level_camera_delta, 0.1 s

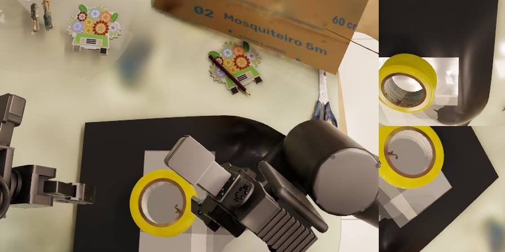R 33 742 98, -29 91 29, 60 -6 79, 48. L -171 760 91, 65 76 -2, 76 -65 -1, 13. Camera 913, 0 97 26, 100 0 0

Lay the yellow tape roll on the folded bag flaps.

R522484498502500498502 L500500500500500500501
